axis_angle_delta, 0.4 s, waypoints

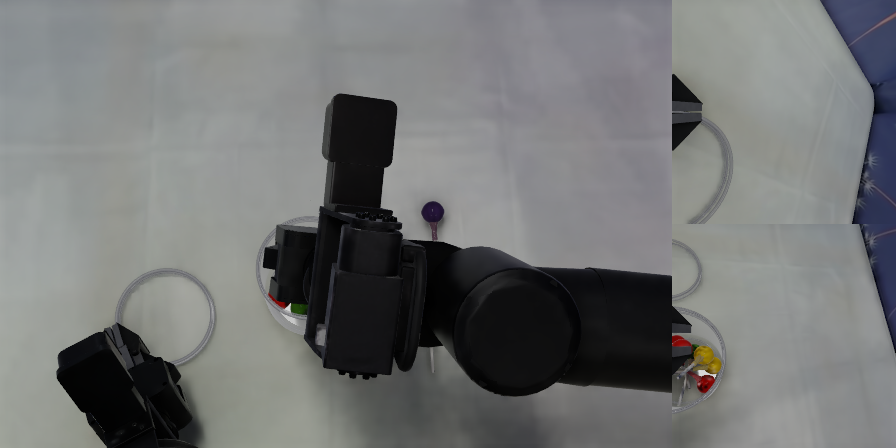R 350 28 152, 39 21 -90, -7 -96 -26, 10. L 296 218 24, 72 35 -60, 44 -90 1, 2. Camera 157 8 862, 29 -1 -96, -5 -100 0

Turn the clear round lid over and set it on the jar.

right position: -0.1 0.1 0.0; rotation: 0.76 -0.33 0.56 0.3; gripper: 1.0
left position: 0.0 0.0 2.6; rotation: -0.04 0.90 -0.43 0.1; gripper: 0.0
